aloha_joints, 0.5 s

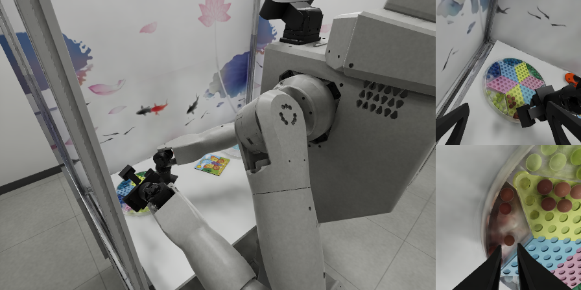R joints -49 3 83 65 36 -34 74, 487 263 37, 8 6 -99, 82 56 10, 18. L joints -42 22 25 -135 59 31 -17, 386 403 230, 89 4 -46, 21 -92 34, 89. Camera -262 582 830, 63 -54 -56, -65 -76 0
[-0.737, 0.377, 0.431, -2.358, 1.036, 0.548, -0.294, 0.99, -0.850, 0.057, 1.441, 1.142, 0.630, -0.593, 1.284, 0.20]

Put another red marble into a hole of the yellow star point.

[-0.737, 0.376, 0.433, -2.358, 1.033, 0.546, -0.297, 1.00, -0.831, 0.067, 1.444, 1.104, 0.632, -0.566, 1.250, 0.21]
